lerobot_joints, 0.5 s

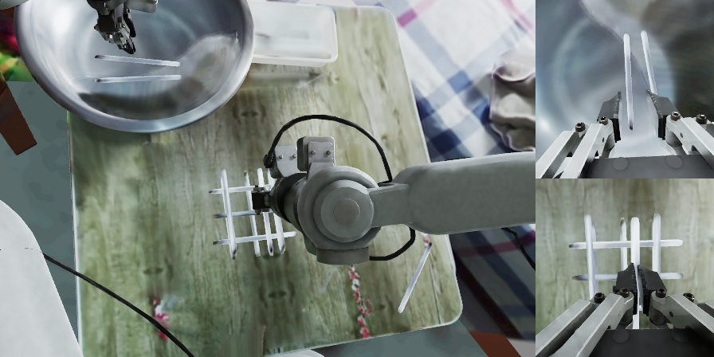R joints 2 63 -77 111 130 4 73, 347 -12 58, 25 1 -97, 6 -100 0, 7. L joints -25 -68 107 -43 -57 -2 55, 609 204 75, -1 -27 -96, -100 2 1, 26. Camera 151 197 848, 27 -26 -93, -7 -97 25
{"right_j1.pos": 2.2, "right_j2.pos": 62.7, "right_j3.pos": -77.4, "right_j4.pos": 110.5, "right_j5.pos": 130.1, "right_j6.pos": 4.3, "right_j7.pos": 72.7, "right_grip.pos": 7, "left_j1.pos": -24.6, "left_j2.pos": -67.9, "left_j3.pos": 106.9, "left_j4.pos": -42.9, "left_j5.pos": -56.9, "left_j6.pos": -2.3, "left_j7.pos": 55.4, "left_grip.pos": 25}

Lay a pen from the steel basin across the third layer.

{"right_j1.pos": 3.4, "right_j2.pos": 65.6, "right_j3.pos": -79.5, "right_j4.pos": 108.2, "right_j5.pos": 130.6, "right_j6.pos": 4.5, "right_j7.pos": 71.2, "right_grip.pos": 0, "left_j1.pos": -19.1, "left_j2.pos": -70.7, "left_j3.pos": 107.0, "left_j4.pos": -35.7, "left_j5.pos": -56.4, "left_j6.pos": -5.9, "left_j7.pos": 55.2, "left_grip.pos": 26}
